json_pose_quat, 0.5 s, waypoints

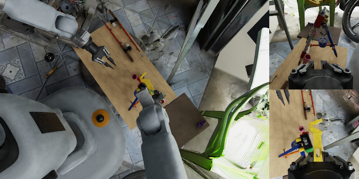R 461 -74 461, 34 35 -87, 94 -17 30, 22. L 399 164 361, 28 -73 -62, -93 -36 0, 19. Camera 279 -181 1424, 13 17 -98, 81 -58 0
{"right": {"position": [0.461, -0.074, 0.461], "rotation": [0.016, -0.724, -0.642, -0.251], "gripper": 0.022}, "left": {"position": [0.399, 0.164, 0.361], "rotation": [0.248, 0.741, -0.510, 0.360], "gripper": 0.019}}

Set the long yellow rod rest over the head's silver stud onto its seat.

{"right": {"position": [0.426, -0.045, 0.471], "rotation": [-0.005, -0.638, -0.732, -0.238], "gripper": 0.000}, "left": {"gripper": 0.020}}
